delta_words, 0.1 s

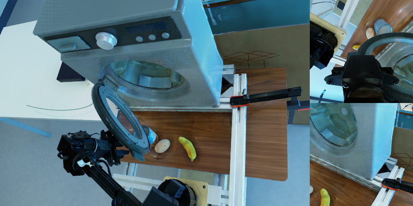R -346 562 164, 27 95 13, -37 -2 93, 23. Camera 812, -37 83 41, 91 41 0

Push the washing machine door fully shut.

R right 32 away 16 tipaway 2 ccw 5 open 1
